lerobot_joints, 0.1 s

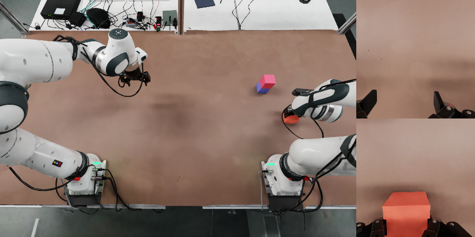R joints -12 -4 -10 -172 -4 168 -12, 288 -638 33, 0 -1 -100, -11 -99 1, 55. L joints -21 2 -13 -134 1 136 -36, 423 252 165, -1 0 -100, 2 -100 0, 90. Camera -110 24 1019, 36 1 -93, 0 -100 0
{"right_j1.pos": -11.8, "right_j2.pos": -3.8, "right_j3.pos": -10.3, "right_j4.pos": -171.8, "right_j5.pos": -3.7, "right_j6.pos": 168.0, "right_j7.pos": -11.8, "right_grip.pos": 61, "left_j1.pos": -21.0, "left_j2.pos": 1.9, "left_j3.pos": -13.0, "left_j4.pos": -134.1, "left_j5.pos": 1.1, "left_j6.pos": 135.5, "left_j7.pos": -35.8, "left_grip.pos": 100}

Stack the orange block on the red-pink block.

{"right_j1.pos": -11.8, "right_j2.pos": -4.9, "right_j3.pos": -10.5, "right_j4.pos": -172.0, "right_j5.pos": -2.5, "right_j6.pos": 167.1, "right_j7.pos": -13.2, "right_grip.pos": 16, "left_j1.pos": -21.0, "left_j2.pos": 1.9, "left_j3.pos": -13.0, "left_j4.pos": -134.1, "left_j5.pos": 1.1, "left_j6.pos": 135.5, "left_j7.pos": -35.8, "left_grip.pos": 100}
